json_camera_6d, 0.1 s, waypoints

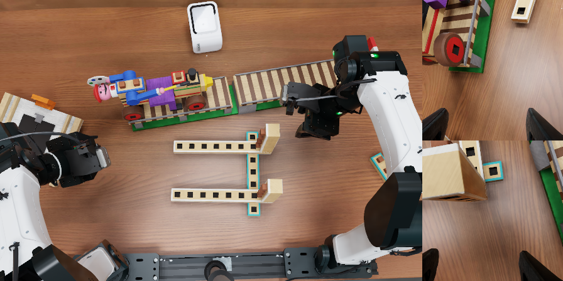R 206 -39 802, -37 31 88, 19 -90 40, 57. L -257 24 787, 49 -24 84, 30 95 10, 57. Camera 910, 1 -31 -95
{"right": {"position": [0.206, -0.039, 0.802], "rotation": [-0.911, -0.309, -0.273, 0.185, -0.898, 0.398], "gripper": 0.057}, "left": {"position": [-0.257, 0.024, 0.787], "rotation": [0.820, -0.206, -0.533, 0.301, 0.949, 0.096], "gripper": 0.057}}

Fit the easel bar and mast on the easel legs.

{"right": {"position": [0.279, -0.032, 0.834], "rotation": [-0.870, -0.486, 0.088, 0.472, -0.767, 0.435], "gripper": 0.058}, "left": {"position": [-0.257, 0.024, 0.788], "rotation": [0.822, -0.209, -0.530, 0.305, 0.947, 0.101], "gripper": 0.058}}
